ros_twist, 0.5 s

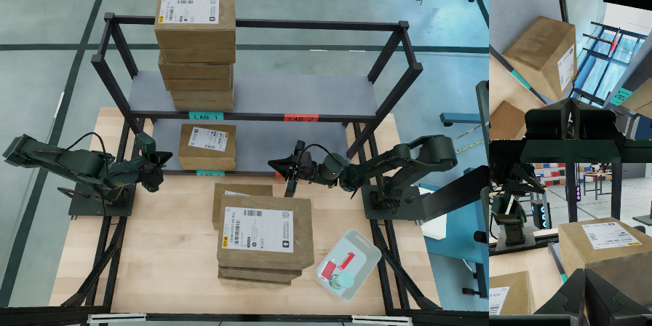R 67 -61 184, 27 96 -5, 96 -27 -6, 0. L 82 259 206, 61 -69 -40, 47 -9 88, 0. Camera -331 45 1028, 43 -2 -90, 0 -100 3

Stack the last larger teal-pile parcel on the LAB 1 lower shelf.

right_twist: {linear: {x: -0.206, y: -0.102, z: -0.168}, angular: {x: -0.41, y: -0.03, z: 0.34}}
right_gripper: {position: 0.000}
left_twist: {linear: {x: 0.000, y: 0.000, z: 0.000}, angular: {x: 0.00, y: 0.00, z: 0.00}}
left_gripper: {position: 0.000}
